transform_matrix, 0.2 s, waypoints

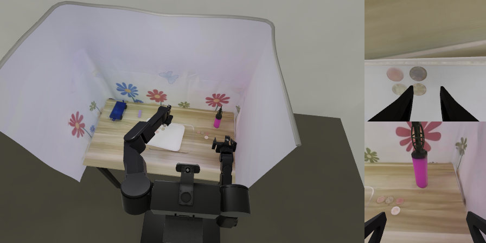R 443 -224 142, 93 2 -37, 1 -100 -2, 99. L 586 169 41, 1 -2 -100, -23 -97 1, 33. Camera -174 17 1329, 52 2 -85, 8 -100 2
right matrix: 0.374 0.012 0.927 0.443 -0.014 -1.000 0.019 -0.224 0.927 -0.020 -0.374 0.142; gripper: 0.099
left matrix: 0.974 -0.225 0.009 0.586 -0.225 -0.974 -0.016 0.169 0.012 0.013 -1.000 0.041; gripper: 0.033

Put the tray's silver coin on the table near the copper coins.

left matrix: 0.981 -0.195 -0.001 0.590 -0.195 -0.981 -0.005 0.184 0.000 0.005 -1.000 0.031
